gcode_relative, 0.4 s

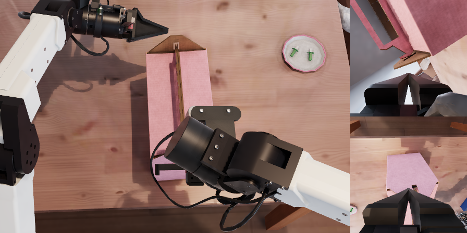R 191 -20 208, 32 18 -93, -3 98 18, 0. L 468 33 201, -1 -96 -27, 49 23 -84, 0. Camera -2 29 885, 39 -2 -92, -4 -100 0

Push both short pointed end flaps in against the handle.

T1 G91 G1 X17.4 Y1.6 Z0.7
T2 G91 G1 X-14.6 Y2.7 Z-0.6
